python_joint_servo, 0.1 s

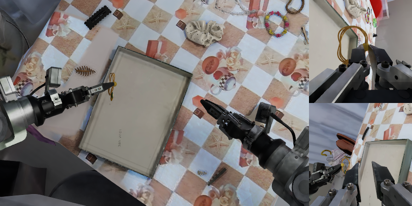R joints -93 33 26 113 87 -25 -21, 348 -129 177, 47 81 -36, 28 -52 -80, 20. L joints 84 -34 -6 -113 -101 11 9, 346 99 138, 59 -73 -36, 0 -44 90, 9. Camera 145 -57 1107, 19 4 -98, 23 -97 0
right.servo_j([-1.616, 0.576, 0.451, 1.974, 1.521, -0.434, -0.364])
right.gripper.move(0.020)
left.servo_j([1.474, -0.592, -0.104, -1.977, -1.755, 0.192, 0.158])
left.gripper.move(0.009)

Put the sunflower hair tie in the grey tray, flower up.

right.servo_j([-1.460, 0.651, 0.315, 1.883, 1.546, -0.501, -0.404])
left.servo_j([1.435, -0.692, -0.060, -1.899, -1.744, 0.199, 0.293])
left.gripper.move(0.000)
